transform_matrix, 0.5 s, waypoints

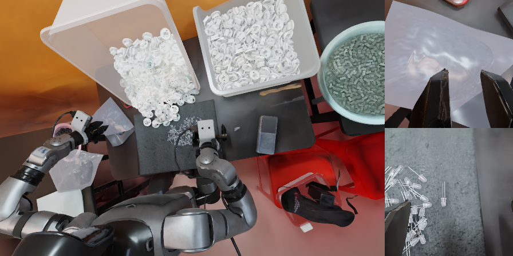R 213 -195 41, 62 -7 -78, -12 -99 -1, 80. L 306 201 78, 38 -32 -87, -63 -77 1, 24. Camera 181 -269 696, 7 20 -98, -20 -96 -21
right matrix: 0.776 -0.118 0.619 0.213 -0.099 -0.993 -0.065 -0.195 0.622 -0.011 -0.783 0.041; gripper: 0.080
left matrix: 0.676 -0.633 0.377 0.306 -0.547 -0.774 -0.319 0.201 0.494 0.009 -0.870 0.078; gripper: 0.024

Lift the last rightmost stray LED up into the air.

right matrix: 0.805 -0.121 0.581 0.204 -0.097 -0.993 -0.073 -0.180 0.586 0.003 -0.810 0.036
left matrix: 0.677 -0.632 0.377 0.305 -0.547 -0.775 -0.319 0.201 0.493 0.010 -0.870 0.077
